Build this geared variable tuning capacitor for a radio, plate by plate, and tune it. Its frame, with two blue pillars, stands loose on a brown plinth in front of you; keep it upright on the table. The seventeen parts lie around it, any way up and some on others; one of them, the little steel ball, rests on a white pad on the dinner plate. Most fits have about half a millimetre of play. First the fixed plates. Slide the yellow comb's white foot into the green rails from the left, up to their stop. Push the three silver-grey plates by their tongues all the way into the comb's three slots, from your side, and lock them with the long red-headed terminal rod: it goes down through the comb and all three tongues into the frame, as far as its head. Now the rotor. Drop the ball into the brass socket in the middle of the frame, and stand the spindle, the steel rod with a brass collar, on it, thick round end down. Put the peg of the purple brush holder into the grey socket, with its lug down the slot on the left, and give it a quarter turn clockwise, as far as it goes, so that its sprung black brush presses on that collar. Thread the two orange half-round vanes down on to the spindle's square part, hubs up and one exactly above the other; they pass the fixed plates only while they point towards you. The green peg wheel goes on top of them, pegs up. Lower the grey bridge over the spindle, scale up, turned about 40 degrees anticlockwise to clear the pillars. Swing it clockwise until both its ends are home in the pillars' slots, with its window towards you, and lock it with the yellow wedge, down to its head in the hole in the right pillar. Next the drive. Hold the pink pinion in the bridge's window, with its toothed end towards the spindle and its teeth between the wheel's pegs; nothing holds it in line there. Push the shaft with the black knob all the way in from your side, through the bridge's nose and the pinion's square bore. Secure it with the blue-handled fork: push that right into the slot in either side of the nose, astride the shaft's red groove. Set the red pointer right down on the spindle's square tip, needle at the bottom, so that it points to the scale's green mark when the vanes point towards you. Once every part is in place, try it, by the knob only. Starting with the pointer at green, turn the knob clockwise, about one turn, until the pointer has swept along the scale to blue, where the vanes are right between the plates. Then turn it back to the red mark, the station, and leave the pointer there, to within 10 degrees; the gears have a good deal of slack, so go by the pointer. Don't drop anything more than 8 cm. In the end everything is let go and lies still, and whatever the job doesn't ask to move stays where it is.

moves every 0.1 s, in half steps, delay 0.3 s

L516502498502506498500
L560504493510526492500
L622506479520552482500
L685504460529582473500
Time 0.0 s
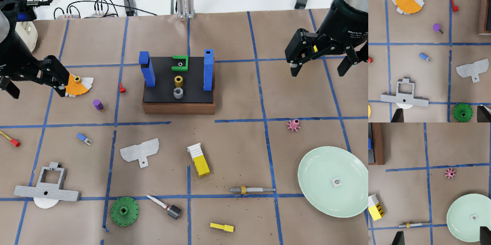C565 R560616328497600495600503499088 L421617322495600500600505503089

L739502435539608467500
L697500442533590473500
L712496422539598471500
L708492406541600471500
L700490398541598473500
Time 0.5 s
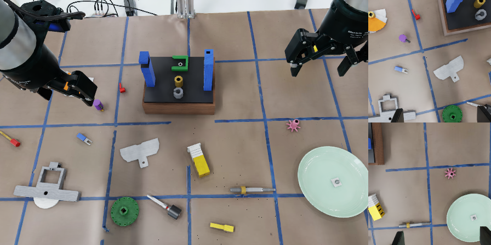C565 R560616328497600495600503499088 L441618318507599511596496474089

L664490407536582477500
L613492432526558483500
L565494457516534490500
L533496475508518496500
L516498488504508498500
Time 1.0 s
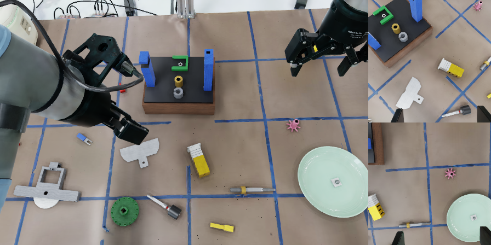C565 R560616328497600495600503499088 L470617305529593521571494430089

L508498494
L504500498
hold
hold
hold
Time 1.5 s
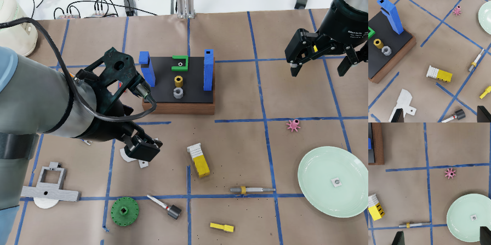C565 R560616328497600495600503499088 L477616301534591522563495422089

hold
R490510502
R466540509500494500500
R426584514502488500500
R378636513502480498500
R334684503504474498500
R360656497502478498500
R335680475504474498500
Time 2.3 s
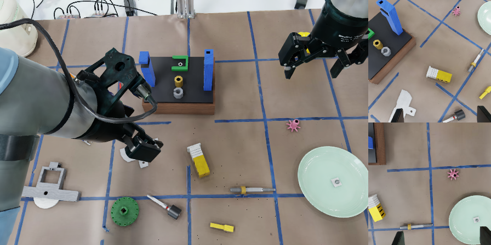C565 R556620329498600496600503502088 L477616301534591523563496422089

R319698450504472498500
R353662453504476498500
R340678427504474498500
R340680405504472500500
R376642419504478500500
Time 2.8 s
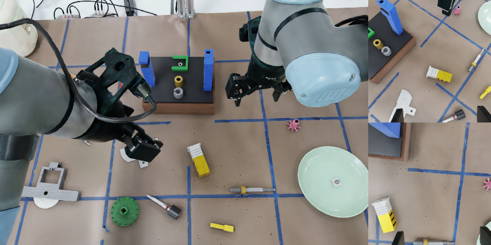C565 R533646328499600497599501515088 L477617301534591522563496422089

R380640404504478500500
R398622406502480500500
R418600418502484500500
R443570441502488500500
R467544463502494500500
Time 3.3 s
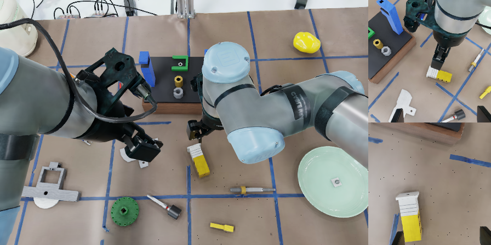C565 R511671316500600499596501527088 L477617301534591522563496422089

R482524480
R492512490
R496506494
R498502498
hold
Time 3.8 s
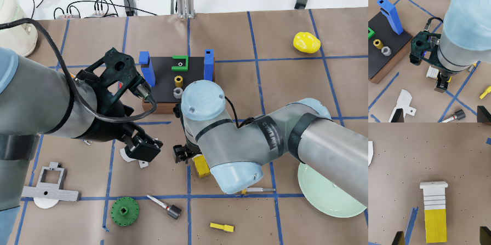C565 R503681308500600500595500533088 L477616301534591523563496422089

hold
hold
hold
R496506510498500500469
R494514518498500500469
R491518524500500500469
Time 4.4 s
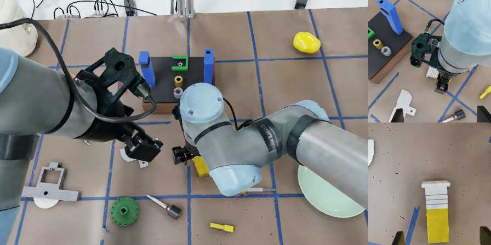C565 R502681307500600500595500533088 L477616301534591522563496422089

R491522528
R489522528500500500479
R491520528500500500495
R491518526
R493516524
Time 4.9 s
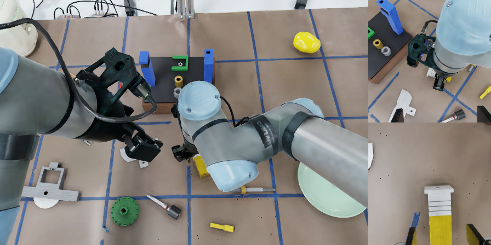C565 R501683310500600500595500533060 L477616301534591523563496422089

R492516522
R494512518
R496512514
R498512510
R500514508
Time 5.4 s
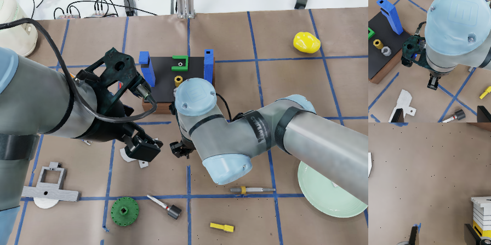C565 R500686313500600500595500533057 L477616301534591523563496422089

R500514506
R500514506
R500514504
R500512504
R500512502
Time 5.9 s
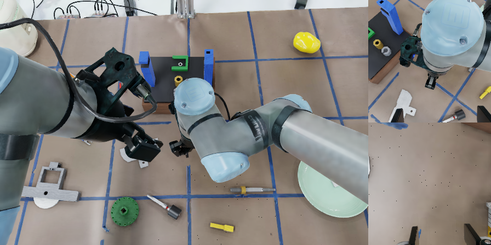C565 R500688314500600500595500533057 L477616301534591523563496422089

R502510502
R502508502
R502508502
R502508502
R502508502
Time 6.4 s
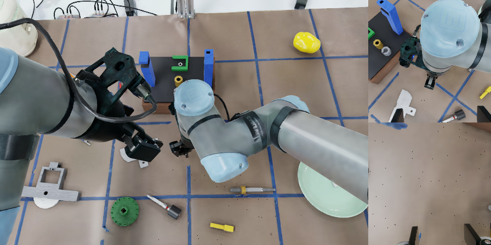C565 R499690315500600500595500533057 L477616301534591523563496422089

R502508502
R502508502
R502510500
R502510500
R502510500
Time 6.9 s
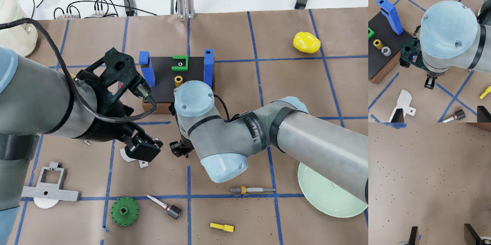C565 R499691315500600500595500533057 L477616301534591523563496422089

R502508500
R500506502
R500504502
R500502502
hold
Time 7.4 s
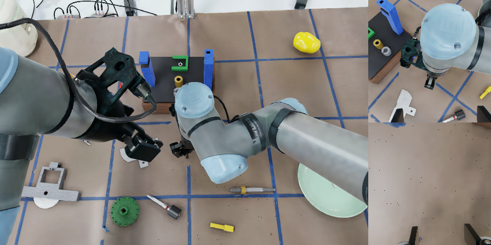C565 R499693315500600500595500533057 L477616301534591523563496422089

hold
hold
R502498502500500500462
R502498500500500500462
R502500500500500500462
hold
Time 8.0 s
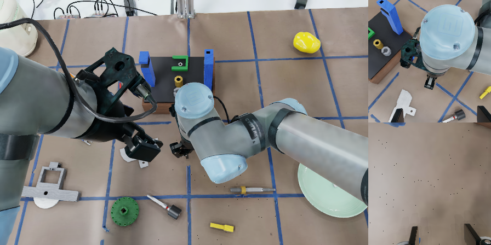C565 R499693315500600500595500533057 L477616301534591523563496422089

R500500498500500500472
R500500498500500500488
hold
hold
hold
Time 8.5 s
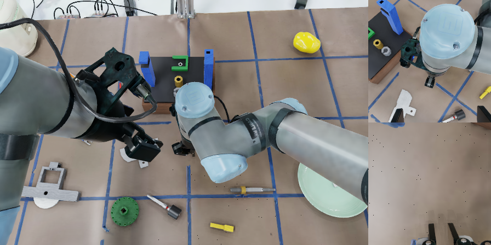C565 R500693315500600500595500533019 L477616301534591523563496422089

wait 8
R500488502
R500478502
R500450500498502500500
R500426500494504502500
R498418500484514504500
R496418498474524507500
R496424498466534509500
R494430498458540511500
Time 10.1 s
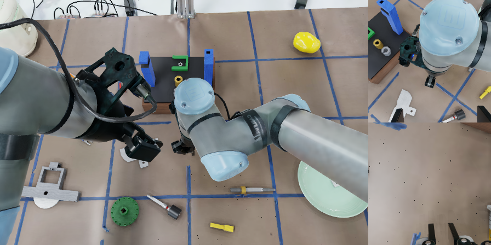C565 R499688315500600499595501532020 L477616301534591523563496422089

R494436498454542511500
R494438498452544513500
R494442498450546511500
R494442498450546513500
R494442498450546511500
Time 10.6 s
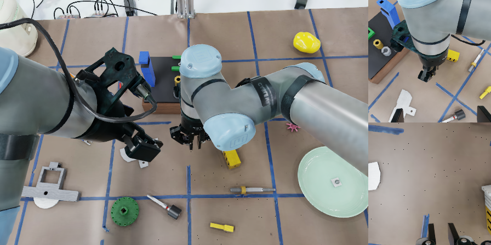C565 R498677315494598482598509515020 L477616301534591523563496422089

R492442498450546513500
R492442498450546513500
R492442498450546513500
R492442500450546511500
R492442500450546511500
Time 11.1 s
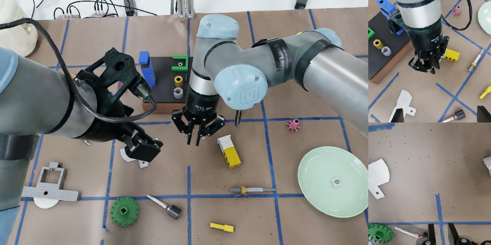C565 R497668314481590460598516488020 L477616301534591523563496422089

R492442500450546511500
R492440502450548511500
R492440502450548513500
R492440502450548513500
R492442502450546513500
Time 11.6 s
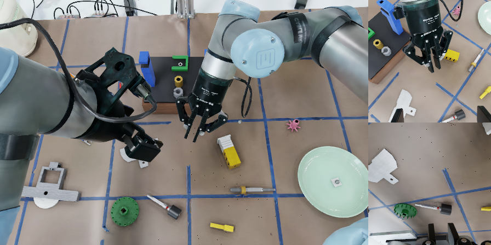C565 R496659313464576446591515461020 L477616301534591523563496422089

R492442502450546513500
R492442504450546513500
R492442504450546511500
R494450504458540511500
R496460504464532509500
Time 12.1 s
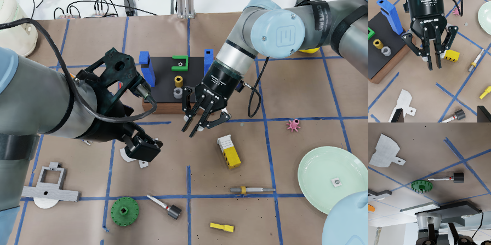C565 R495650313445558439578508437020 L477616301534591523563496422089

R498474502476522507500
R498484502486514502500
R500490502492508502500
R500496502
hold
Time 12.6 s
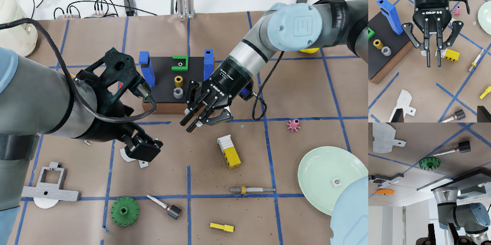C565 R494643314431542441564497423020 L477616301534591523563496422089

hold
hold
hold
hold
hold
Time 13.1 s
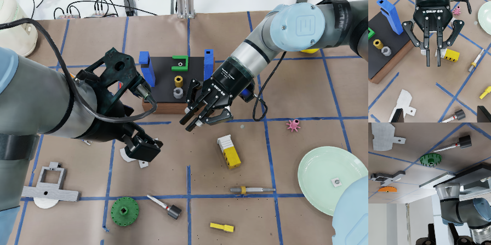C565 R493642314429540442562496422020 L477616301534591523563496422089

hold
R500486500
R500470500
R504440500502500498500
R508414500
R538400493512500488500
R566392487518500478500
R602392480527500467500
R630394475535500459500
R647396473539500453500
